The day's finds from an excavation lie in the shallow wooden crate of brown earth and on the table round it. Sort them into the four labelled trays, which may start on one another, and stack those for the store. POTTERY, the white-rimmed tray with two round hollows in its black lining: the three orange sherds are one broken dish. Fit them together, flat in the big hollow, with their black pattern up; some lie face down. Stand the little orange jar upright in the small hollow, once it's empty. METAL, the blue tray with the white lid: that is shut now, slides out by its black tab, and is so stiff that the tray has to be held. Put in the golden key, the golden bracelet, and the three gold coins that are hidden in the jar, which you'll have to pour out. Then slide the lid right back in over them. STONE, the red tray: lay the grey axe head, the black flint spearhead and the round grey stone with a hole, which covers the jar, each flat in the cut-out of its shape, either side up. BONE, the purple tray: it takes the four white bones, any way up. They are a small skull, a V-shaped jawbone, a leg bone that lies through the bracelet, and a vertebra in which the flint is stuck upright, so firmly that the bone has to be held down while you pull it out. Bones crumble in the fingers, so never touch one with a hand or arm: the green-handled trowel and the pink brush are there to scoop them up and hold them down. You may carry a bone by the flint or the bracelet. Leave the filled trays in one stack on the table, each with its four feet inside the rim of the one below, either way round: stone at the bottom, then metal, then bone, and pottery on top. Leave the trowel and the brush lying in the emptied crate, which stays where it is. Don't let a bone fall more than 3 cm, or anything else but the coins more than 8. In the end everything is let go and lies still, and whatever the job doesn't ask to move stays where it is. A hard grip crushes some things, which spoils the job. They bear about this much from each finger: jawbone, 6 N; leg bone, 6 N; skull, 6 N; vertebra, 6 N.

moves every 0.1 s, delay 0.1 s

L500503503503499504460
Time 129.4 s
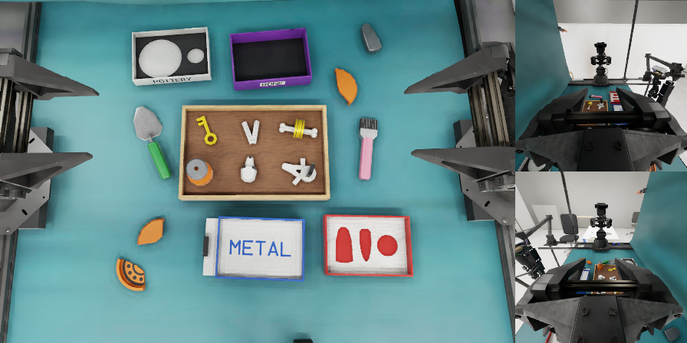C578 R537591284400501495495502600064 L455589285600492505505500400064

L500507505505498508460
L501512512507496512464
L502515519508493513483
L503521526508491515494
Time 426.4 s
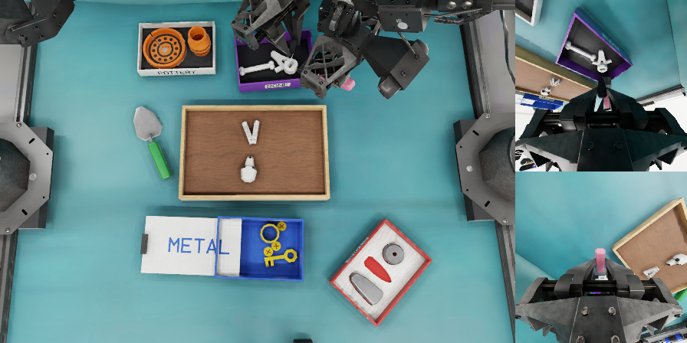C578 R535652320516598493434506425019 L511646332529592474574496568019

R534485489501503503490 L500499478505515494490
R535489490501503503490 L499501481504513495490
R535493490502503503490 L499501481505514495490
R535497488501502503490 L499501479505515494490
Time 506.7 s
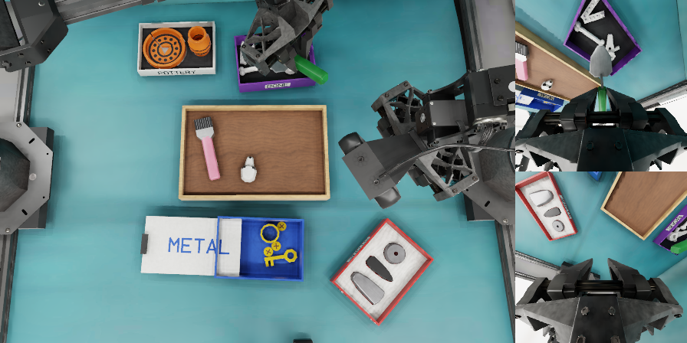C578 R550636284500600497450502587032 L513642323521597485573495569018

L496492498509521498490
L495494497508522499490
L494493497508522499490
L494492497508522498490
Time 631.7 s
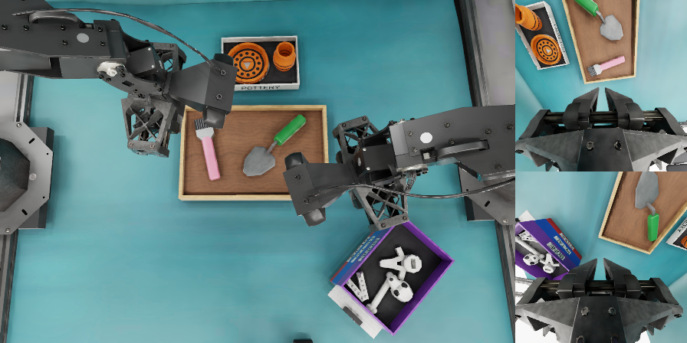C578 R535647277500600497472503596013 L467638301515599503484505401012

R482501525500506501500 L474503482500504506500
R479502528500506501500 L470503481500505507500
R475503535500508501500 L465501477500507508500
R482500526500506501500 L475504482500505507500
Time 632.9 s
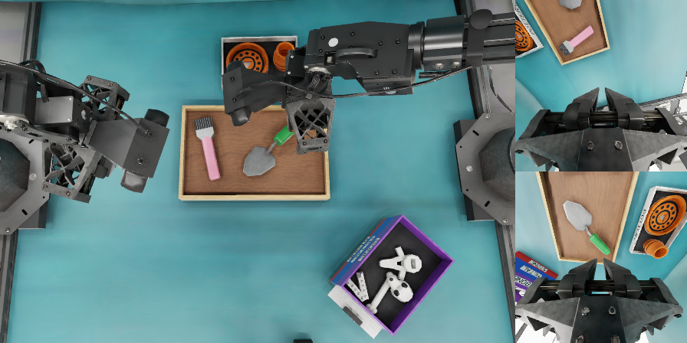C578 R516651305500600497492503600013 L448631285508600502470505405012

R484501526500503501500 L493511497500501505500
R480503528501503502500 L495511499500501505500
R478504531501503502500 L495511500500501505500
R484502525500503501500 L495511500500500505500
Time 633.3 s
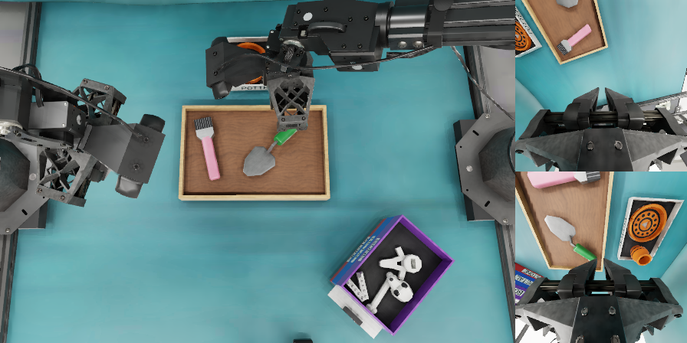C578 R509654316499600497497503600013 L447630285508600503469505405012

R487502521 L495511500500500505500
R487501518 L496510500500500505500
R488502517501501502500 L498507500500500503500
R489500515 L499504500
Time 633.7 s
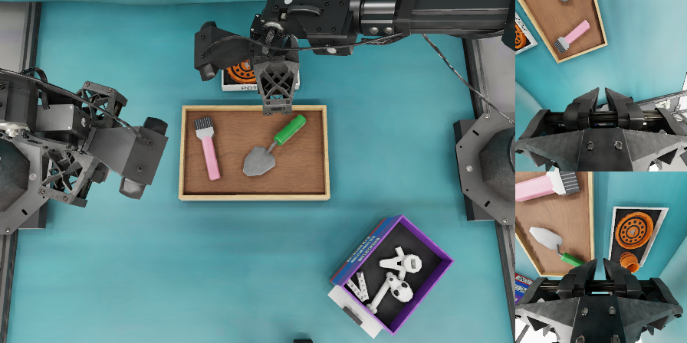C578 R505657321500600497498503600013 L446632285505600503469504405012

R490498513
R492497511501501502500
R495496508
R495496508
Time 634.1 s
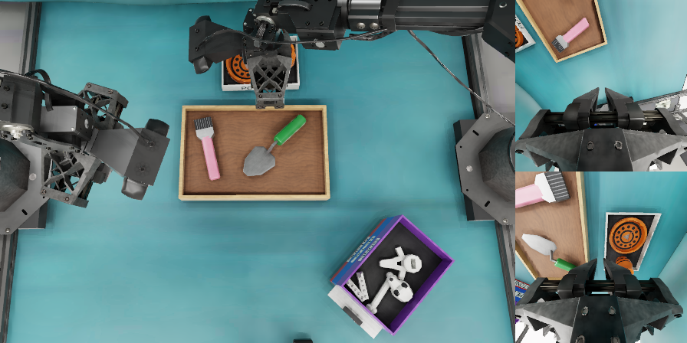C578 R503659324500600497499503600013 L446633285504600502469503405012

R494496508
R494496509
R494496510
R495494508
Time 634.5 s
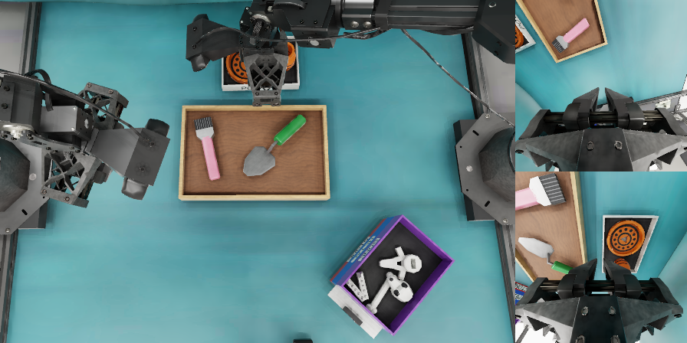C578 R502660326500600497500503600013 L446633285504600503469504405012

R497494505
R497493503
R498493503
R498492502
R498493503
R497493503
R498494503
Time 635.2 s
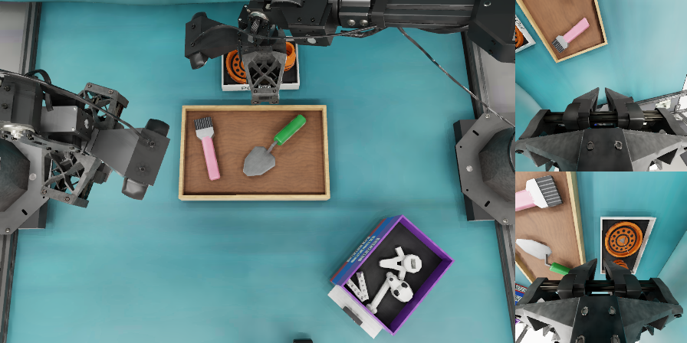C578 R501660327499600497500503600013 L446633285504600503469504405012

R500495501
R499495500
R499496500
R499496500
R499496501
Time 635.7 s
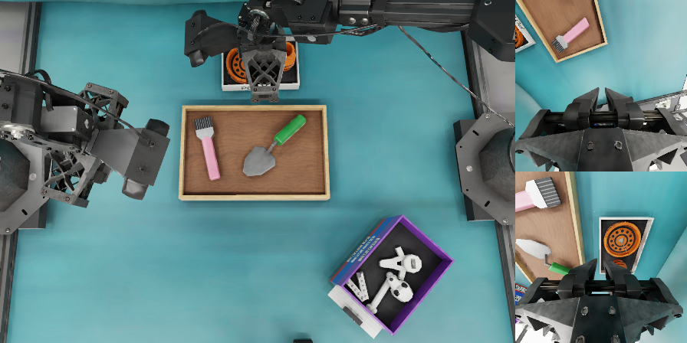C578 R501660327499600498500502600013 L446633285504600503469504405012

R499498500
hold
hold
hold
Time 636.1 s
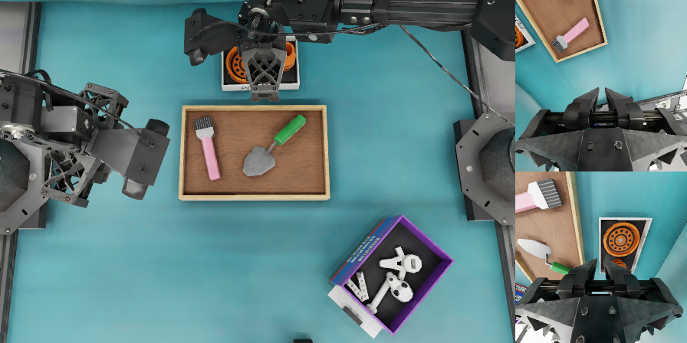C578 R501659328498600498500502600013 L446633285504600503469504405012

hold
R500504499
R500507497
R501513497
R503516495
R505519496
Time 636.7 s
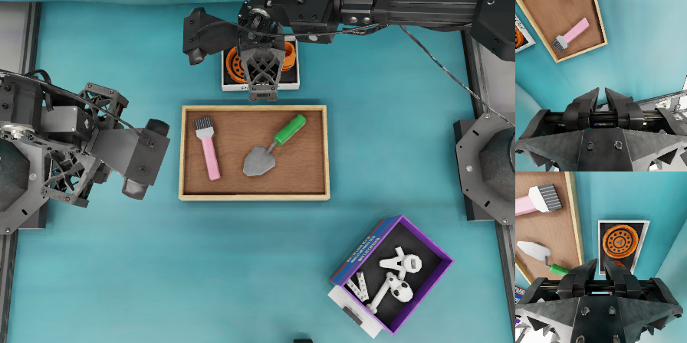C578 R500660328496600499500501600013 L446633285504600503469504405012

R506518495499500497500
R505519495499500497500
R506521495498500497500
R505522495498500497500
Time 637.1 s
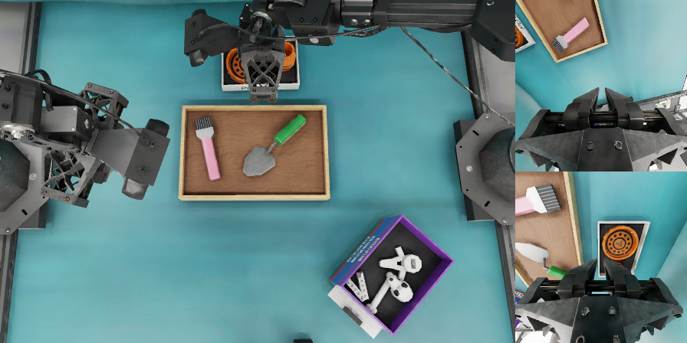C578 R499661328494600499500501600013 L446633285504600503469504405012

R506523495498500496500
R507522495498500496500
R507519495498500496500
R507518495498500496500
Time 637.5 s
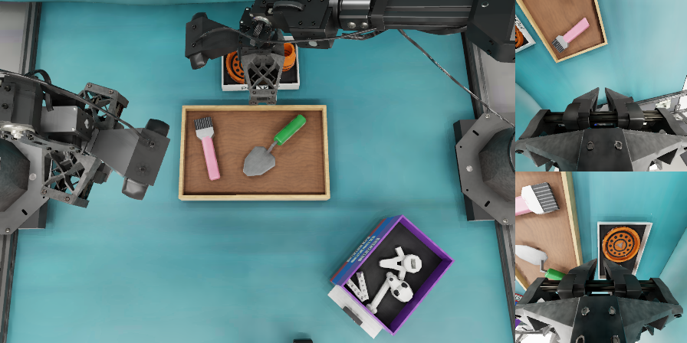C578 R499663328494600499500501600013 L446633285504600503469504405012

R507517495498500496500
R507517495498500496500
R507516495498500496500
R507515496498501496500
R505512496499500497500
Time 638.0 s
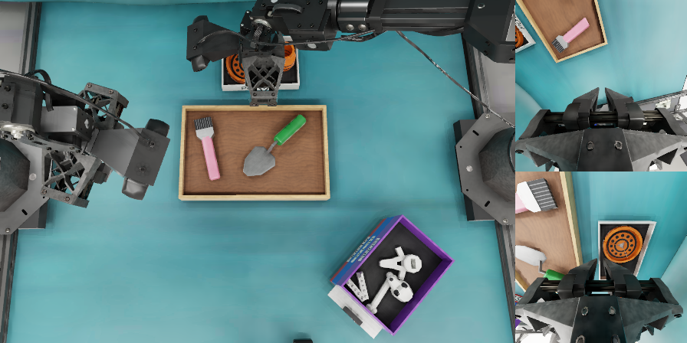C578 R500665328496600499500501600013 L446633285504600503469504405012

R503507497
R501503498
R500502498
hold
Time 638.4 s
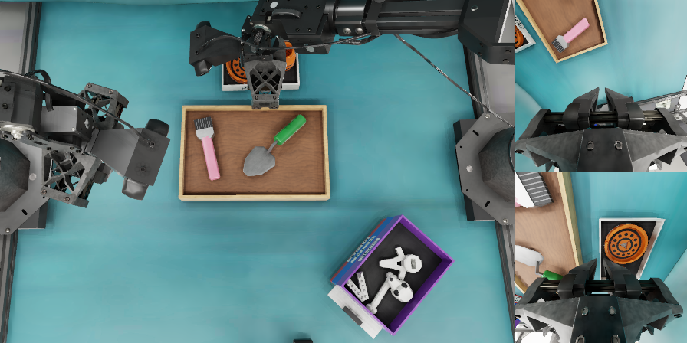C578 R501667327498600498500502600013 L446633285504600503469504405012

hold
hold
hold
hold
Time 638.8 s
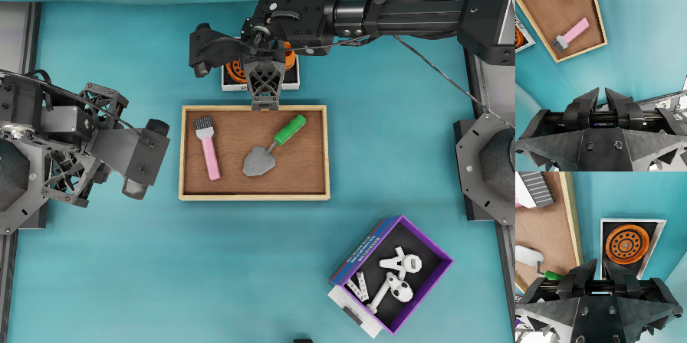C578 R501667327498600498499502600013 L446633285504600503469504405012

hold
R500500501500501500488
R500500501500500500488
hold
hold
